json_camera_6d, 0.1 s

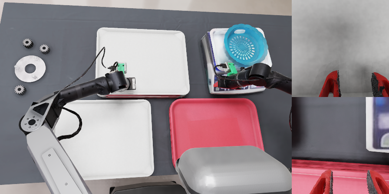R 331 -48 973, -30 11 95, 95 5 30, 24. L -96 -52 958, 2 -2 100, 100 -5 -2, 24. Camera 1010, 13 -27 -95
{"right": {"position": [0.331, -0.048, 0.973], "rotation": [0.014, -0.992, 0.124, 0.953, 0.051, 0.299], "gripper": 0.024}, "left": {"position": [-0.096, -0.052, 0.958], "rotation": [-0.050, -0.999, -0.018, 0.999, -0.050, -0.022], "gripper": 0.024}}

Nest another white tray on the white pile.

{"right": {"position": [0.318, -0.062, 0.973], "rotation": [0.015, -0.992, 0.124, 0.948, 0.054, 0.314], "gripper": 0.025}, "left": {"position": [-0.107, -0.064, 0.958], "rotation": [-0.046, -0.999, -0.025, 0.999, -0.046, -0.008], "gripper": 0.025}}
